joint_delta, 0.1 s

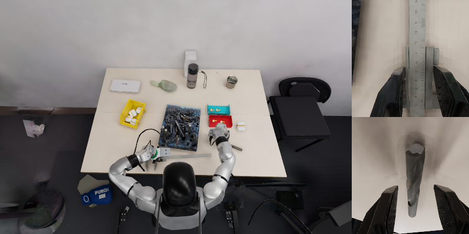R joints -85 -49 89 48 3 39 78, 312 -304 24, -16 -31 -94, 89 -46 0, 37. L joints -75 65 -74 -20 -37 45 -42, 241 89 15, 0 -37 -93, -100 1 0, 29. Camera -29 12 1076, 45 -2 -89, -6 -100 -1

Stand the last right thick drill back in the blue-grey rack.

R518518491536509481485501 L500500500500500500500471
